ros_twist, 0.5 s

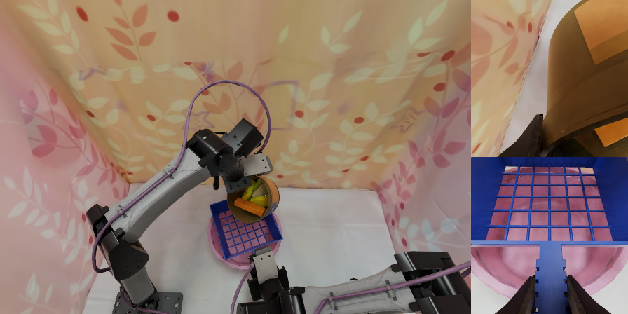R 104 -17 130, 80 25 -55, 33 -94 4, 20. L 293 37 280, 35 -18 -92, -90 -32 -28, 6. Camera -83 23 859, 62 4 -79, 2 -100 -3

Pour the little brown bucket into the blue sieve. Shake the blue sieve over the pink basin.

right_twist: {linear: {x: 0.000, y: -0.001, z: -0.001}, angular: {x: 0.00, y: 0.00, z: 0.01}}
right_gripper: {position: 0.000}
left_twist: {linear: {x: -0.001, y: -0.011, z: -0.033}, angular: {x: -0.36, y: -0.27, z: -0.02}}
left_gripper: {position: 0.000}
